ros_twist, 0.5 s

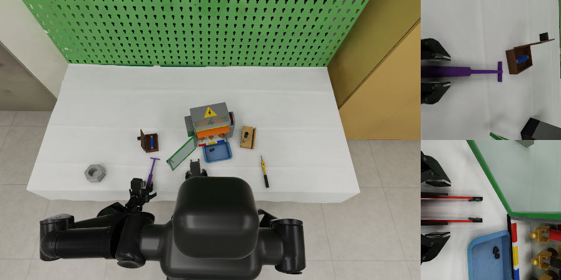R 374 89 21, 70 10 -71, 15 -99 0, 67. L 295 343 19, 76 -8 -65, -10 -99 1, 33. Camera -21 12 1269, 43 0 -90, 3 -100 1

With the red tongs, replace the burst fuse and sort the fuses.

right_twist: {linear: {x: 0.000, y: 0.000, z: 0.003}, angular: {x: 0.01, y: 0.00, z: 0.00}}
right_gripper: {position: 0.068}
left_twist: {linear: {x: 0.000, y: -0.001, z: -0.001}, angular: {x: 0.00, y: 0.00, z: 0.00}}
left_gripper: {position: 0.034}
